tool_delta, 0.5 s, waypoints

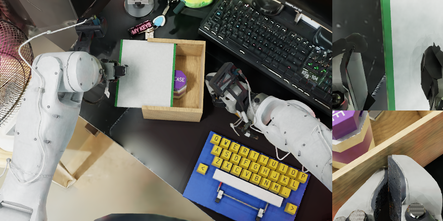R 106 1005 347, -71 41 58, 63 0 78, 0. L -124 963 360, 29 89 35, 96 -29 -7, 37. Camera 1079, 0 97 26, 100 0 0

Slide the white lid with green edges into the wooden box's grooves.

R501501500500500500500 L499502508500500501501
